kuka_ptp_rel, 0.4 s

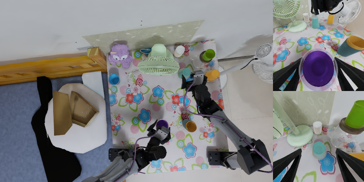R joints 30 112 68 11 15 11, 488 -84 137, 84 17 -52, 18 -98 -3, 83. L joints -65 61 21 4 -29 -21, 200 77 131, 74 -43 -52, -50 -87 1, 77. Camera 329 162 1057, 7 7 -99, 1 -100 -7

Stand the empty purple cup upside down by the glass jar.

R: PTP_REL {A1 -0.45, A2 -8.24, A3 -9.32, A4 3.35, A5 -9.11, A6 12.43}
R: GRIP(83.7)
L: PTP_REL {A1 8.41, A2 1.76, A3 0.16, A4 8.43, A5 11.39, A6 -8.25}
L: GRIP(75.0)
